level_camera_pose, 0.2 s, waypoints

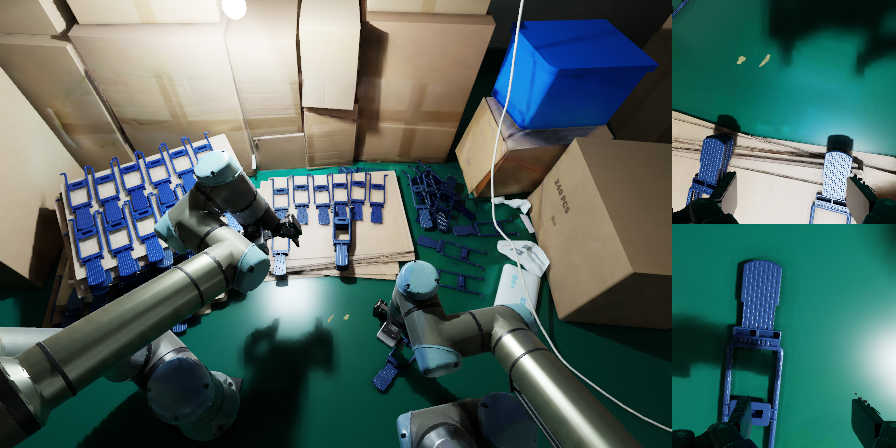R 170 912 295, 1 100 1, -80 0 60, 72. L -122 786 471, 30 95 3, -94 30 -16, 77. Camera 992, 2 82 57, 100 -2 0
R542728324501600501420500560072 L470696368530595503406530484077

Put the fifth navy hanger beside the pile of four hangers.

R547732312500600500425500567073 L470696368530595503406530483076
